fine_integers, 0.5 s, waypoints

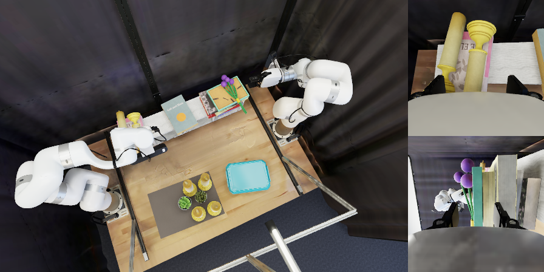R 251 -408 263, 16 99 0, 0 0 -100, 51. L 211 240 300, 48 13 -87, 3 -99 -13, 89. Camera -294 112 1481, 29 -13 -95, -41 -91 0
25113,-40808,26288,-15706,1212,-1249,5104,21098,23977,30009,-29140,39,-7520,8880

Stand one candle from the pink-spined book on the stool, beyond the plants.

25114,-40796,26297,-15709,1205,-1256,5158,22193,24106,27160,-28340,2382,-7195,8880
